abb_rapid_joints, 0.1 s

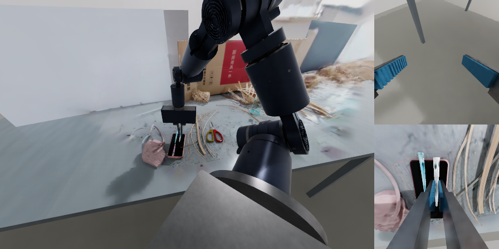R joints 53 96 60 96 27 56 20, 434 -426 51, 1 0 -100, -84 -53 -1, 5. L joints -79 -90 105 -101 20 44 -22, 583 422 -271, 75 1 -67, 1 -100 0, 92. Torso joints 330. Base. Head -55 38. Camera 113 -63 486, 48 -63 -61, -81 -59 -2
T_ROB_R: MoveAbsJ [53.3,95.7,59.7,95.7,26.8,56.3,19.7], vmax, fine, tool0;
T_ROB_R: g_MoveTo 5.4;
T_ROB_L: MoveAbsJ [-78.7,-90.0,105.3,-100.8,19.6,43.8,-22.4], vmax, fine, tool0;
T_ROB_L: g_MoveTo 91.7;
Set_torso [330.0];
Set_base [0.0,0.0,0.0];
Set_head [-54.9,38.0];

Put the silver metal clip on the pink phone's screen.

T_ROB_R: MoveAbsJ [51.1,95.4,60.2,96.2,27.8,53.7,19.4], vmax, fine, tool0;
T_ROB_R: g_MoveTo 2.4;
Set_base [0.0,0.0,0.1];
Set_head [-54.9,37.9];
